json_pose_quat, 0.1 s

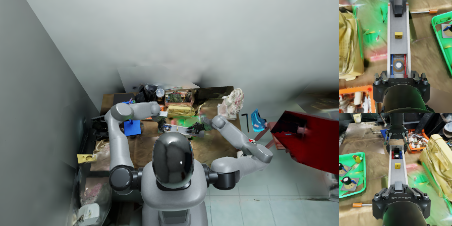R 459 -139 62, 19 68 -71, 96 -27 0, 22. L 504 33 25, -6 -25 -97, -97 26 0, 65. Camera -193 9 1502, 49 -1 -87, -6 -100 -2
{"right": {"position": [0.459, -0.139, 0.062], "rotation": [0.232, -0.736, -0.559, -0.302], "gripper": 0.022}, "left": {"position": [0.504, 0.033, 0.025], "rotation": [0.102, 0.603, -0.787, 0.081], "gripper": 0.065}}

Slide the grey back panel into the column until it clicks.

{"right": {"position": [0.465, -0.110, 0.064], "rotation": [0.233, -0.733, -0.561, -0.305], "gripper": 0.000}, "left": {"position": [0.502, 0.031, 0.025], "rotation": [0.105, 0.601, -0.788, 0.080], "gripper": 0.024}}
